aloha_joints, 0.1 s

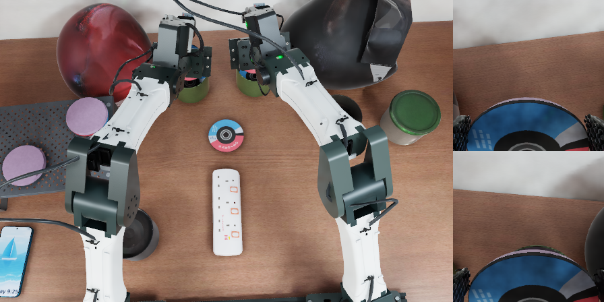R joints 19 131 111 -23 9 10, 597 -74 151, 73 8 -68, 10 -99 -1, 87. L joints -17 131 104 -17 -5 -5, 596 92 134, 73 -12 -68, -16 -99 1, 87. Camera 42 10 909, 36 0 -93, -4 -100 -1
[-0.289, 2.292, 1.823, -0.291, -0.093, -0.089, 0.96, 0.332, 2.294, 1.937, -0.401, 0.150, 0.166, 0.95]

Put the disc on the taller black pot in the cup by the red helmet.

[-0.291, 2.292, 1.753, -0.255, -0.088, -0.084, 0.79, 0.320, 2.335, 1.891, -0.356, 0.138, 0.163, 0.79]
